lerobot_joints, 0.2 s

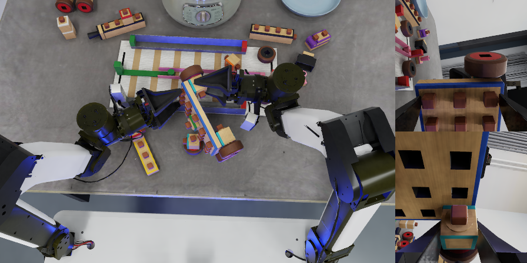R joints 19 108 49 73 -69 -86, 333 -14 197, 0 100 6, -14 -6 99, 31. L joints -28 97 27 72 33 -81, 312 33 165, 48 -88 2, -14 -6 99, 77. Camera -2 -28 795, 35 2 -94, 3 -100 -1
{"right_j1.pos": 19.0, "right_j2.pos": 108.4, "right_j3.pos": 49.3, "right_j4.pos": 72.7, "right_j5.pos": -69.3, "right_j6.pos": -85.9, "right_grip.pos": 35, "left_j1.pos": -27.9, "left_j2.pos": 96.5, "left_j3.pos": 26.6, "left_j4.pos": 72.3, "left_j5.pos": 33.3, "left_j6.pos": -80.9, "left_grip.pos": 88}

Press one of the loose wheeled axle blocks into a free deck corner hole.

{"right_j1.pos": 19.4, "right_j2.pos": 108.7, "right_j3.pos": 49.3, "right_j4.pos": 73.1, "right_j5.pos": -69.5, "right_j6.pos": -85.3, "right_grip.pos": 49, "left_j1.pos": -27.9, "left_j2.pos": 96.6, "left_j3.pos": 26.5, "left_j4.pos": 72.2, "left_j5.pos": 33.3, "left_j6.pos": -81.0, "left_grip.pos": 41}
